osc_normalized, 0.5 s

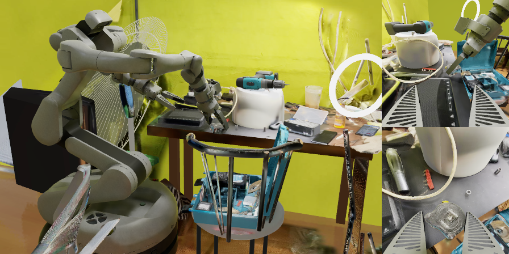R 490 232 246, 22 47 -86, 91 -42 0, 95. L 274 266 313, 92 2 -40, 2 -100 1, 119. Camera 1015 -1608 932, -32 88 -34, 94 34 0

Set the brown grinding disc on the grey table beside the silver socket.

[0.081, -0.331, 0.288, 0.006, -0.007, -0.181, -0.60, 0.000, 0.000, 0.000, 0.000, 0.000, 0.000, -0.98]
